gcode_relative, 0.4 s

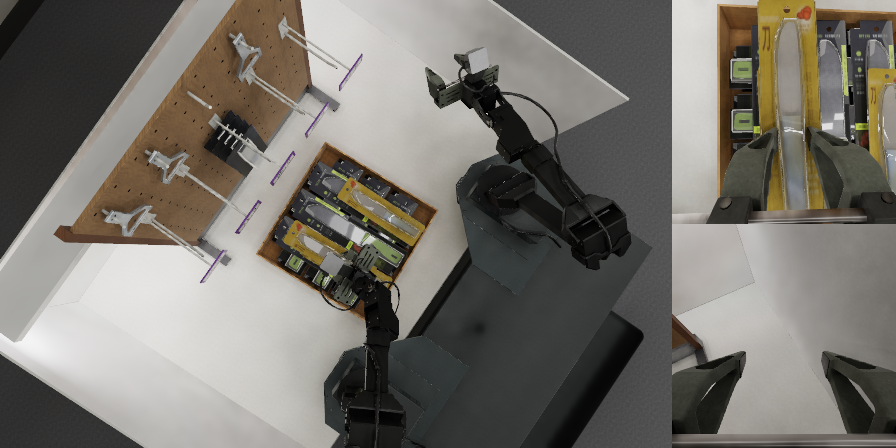R 288 -433 272, 75 -35 -56, -48 -87 -9, 69. L 219 69 146, 47 -4 -88, 6 -99 9, 28. Camera 251 54 1436, 3 -4 -100, -82 -57 0

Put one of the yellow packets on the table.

T2 G91 G1 X13.1 Y43.2 Z-1.4 A0.1 B-0.5 C0.2 S0.0
